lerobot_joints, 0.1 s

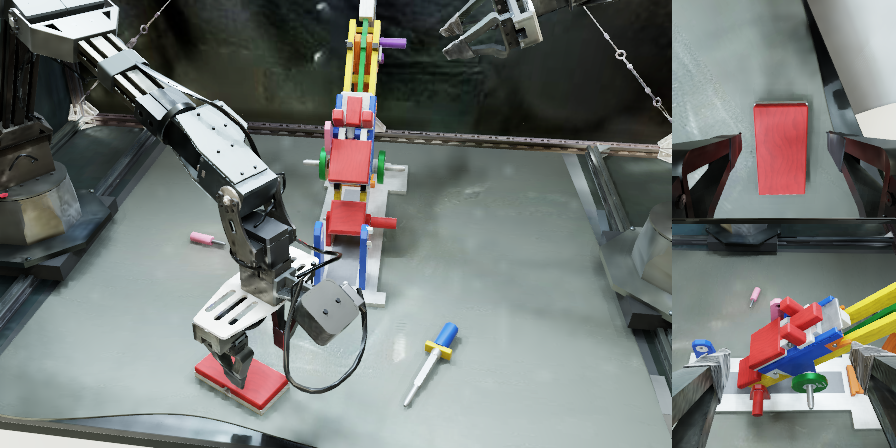R joints -35 -35 42 60 37 -72, 101 -129 312, -1 92 -39, 100 2 3, 66. L joints -31 33 -9 1 67 -5, -250 61 59, -2 0 -100, -88 47 2, 66. Camera -745 -87 587, 82 11 -56, 13 -99 0
{"right_j1.pos": -35.1, "right_j2.pos": -35.5, "right_j3.pos": 42.2, "right_j4.pos": 60.0, "right_j5.pos": 37.0, "right_j6.pos": -72.1, "right_grip.pos": 99, "left_j1.pos": -31.4, "left_j2.pos": 32.6, "left_j3.pos": -9.3, "left_j4.pos": 0.5, "left_j5.pos": 67.0, "left_j6.pos": -5.0, "left_grip.pos": 98}

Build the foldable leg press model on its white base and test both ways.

{"right_j1.pos": -35.1, "right_j2.pos": -35.5, "right_j3.pos": 42.2, "right_j4.pos": 60.0, "right_j5.pos": 37.0, "right_j6.pos": -72.1, "right_grip.pos": 99, "left_j1.pos": -31.3, "left_j2.pos": 33.1, "left_j3.pos": -8.9, "left_j4.pos": 0.6, "left_j5.pos": 66.2, "left_j6.pos": -5.3, "left_grip.pos": 100}
